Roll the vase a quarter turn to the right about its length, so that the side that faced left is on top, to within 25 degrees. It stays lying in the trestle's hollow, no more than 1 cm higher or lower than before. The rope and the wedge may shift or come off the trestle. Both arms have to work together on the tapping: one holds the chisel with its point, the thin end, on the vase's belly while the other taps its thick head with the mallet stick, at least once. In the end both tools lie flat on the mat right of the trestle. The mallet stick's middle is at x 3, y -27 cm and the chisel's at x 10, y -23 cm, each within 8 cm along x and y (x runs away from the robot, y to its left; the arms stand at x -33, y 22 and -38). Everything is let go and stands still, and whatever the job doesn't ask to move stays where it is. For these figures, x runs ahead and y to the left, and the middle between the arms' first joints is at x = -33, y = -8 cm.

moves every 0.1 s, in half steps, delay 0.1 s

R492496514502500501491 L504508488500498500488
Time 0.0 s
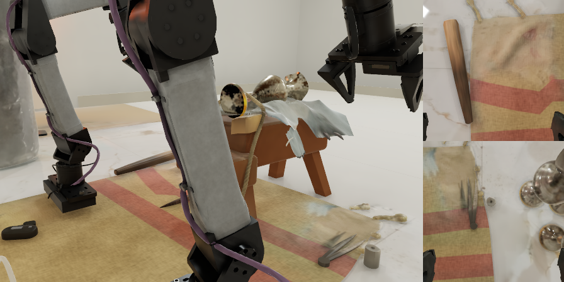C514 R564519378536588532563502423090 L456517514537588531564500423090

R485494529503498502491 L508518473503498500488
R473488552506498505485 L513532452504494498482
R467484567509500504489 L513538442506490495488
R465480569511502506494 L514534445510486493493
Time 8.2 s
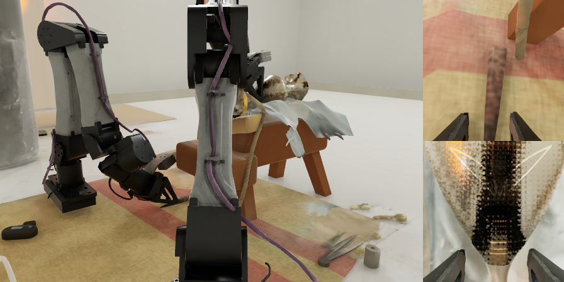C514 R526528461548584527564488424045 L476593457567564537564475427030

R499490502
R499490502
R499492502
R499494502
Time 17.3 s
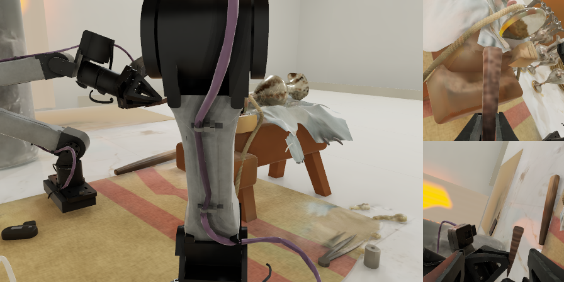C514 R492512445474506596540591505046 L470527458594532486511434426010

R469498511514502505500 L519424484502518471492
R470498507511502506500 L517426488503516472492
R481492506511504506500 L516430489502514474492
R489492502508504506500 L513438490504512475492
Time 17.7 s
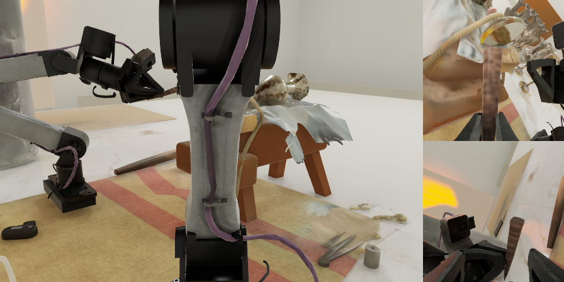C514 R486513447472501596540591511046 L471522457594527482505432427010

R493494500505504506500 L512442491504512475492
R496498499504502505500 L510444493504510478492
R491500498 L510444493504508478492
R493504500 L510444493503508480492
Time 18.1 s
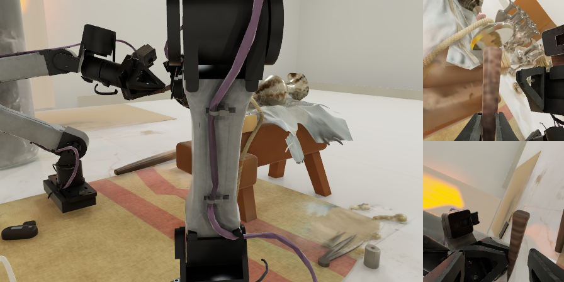C514 R483512448472497596540591515046 L472520457595524479501432427010

R491506498499502504500 L510444493504508478492
R494506498 L509446494503508480492
R501504496 L508452496503508480492
R506504495 L505454496503506482492
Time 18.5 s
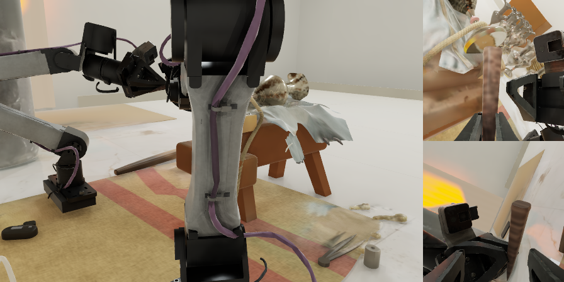C514 R480513449471495596539591517046 L473518456595522477498431427010

R509504494 L505456496503506482492
R509506494 L504460495505506484492
R508506493 L505460496504504485492
R506504495 L505464496504504485492
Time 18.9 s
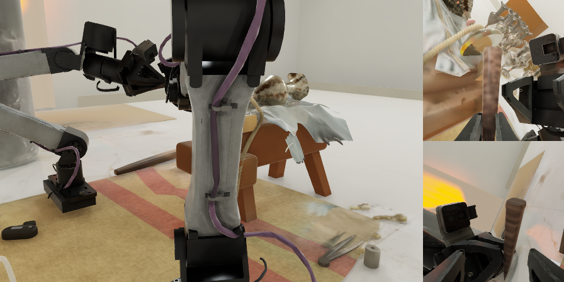C514 R480513449472495596539591516046 L473516456595520476496431427010

R506500495 L504474498504502488492
R506498495 L501486498503502492492
R504498495 L500496500
hold
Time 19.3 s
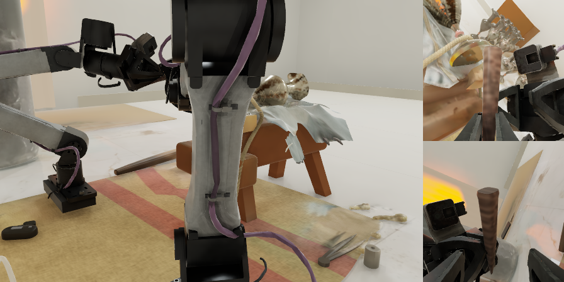C514 R480513448472496596538591515046 L473512456596514474490433427010

hold
L500504503
L499504502
L499504502
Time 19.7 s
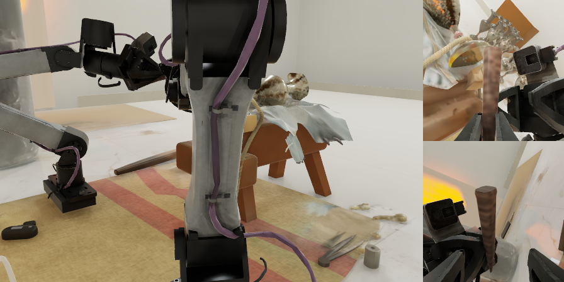C514 R480513448472496596538591515046 L473512456596514474490433426010

L500504500
L500504500
L500504500
L500504500
R500496507 L500504500
R496494515503500500500 L500504500
R494488531 L500504500
R492482547504500498500 L500504500
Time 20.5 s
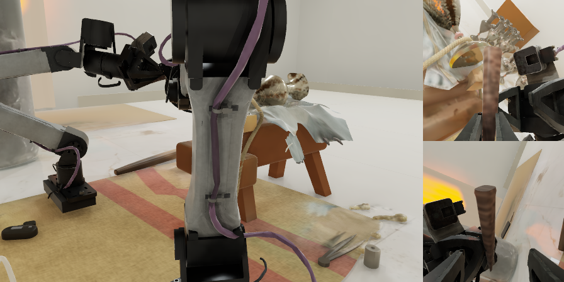C514 R480514449472497596538592514046 L473512456596514474490433426010

R491476556505502496500 L500504500
R490472553508502496500 L500504500
R491476541508502496500 L500504500
R491482531505500496500
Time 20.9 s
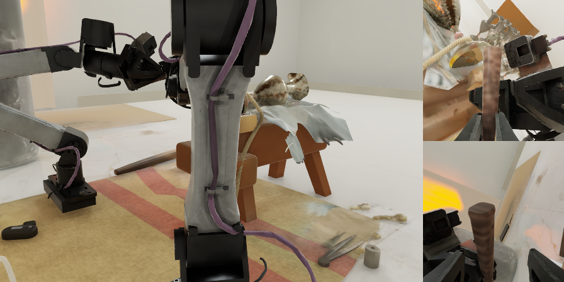C514 R480513455473497596538591513046 L473512456596514474490433426010

R492482521507500498500
R494482515507500498500
R493486512505500496494
R492486511505498496494
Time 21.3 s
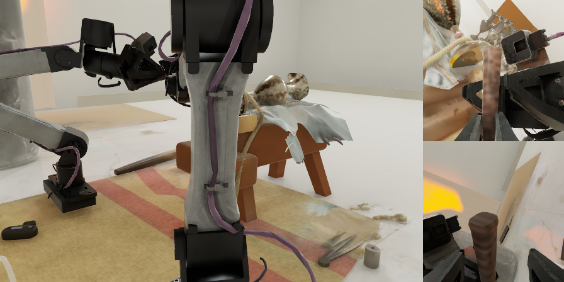C514 R480512457474497596538591513045 L473512456596514474490433426010

R492486511505498496500
R492486511505498496500
R493490510
R496494505
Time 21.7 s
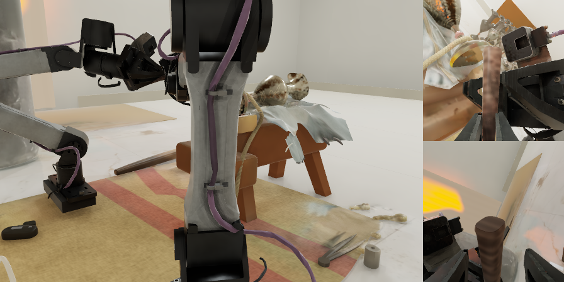C514 R479511458473496596539591514040 L473512456596514474490433426010

R499496502
R500496500
R498496499
hold
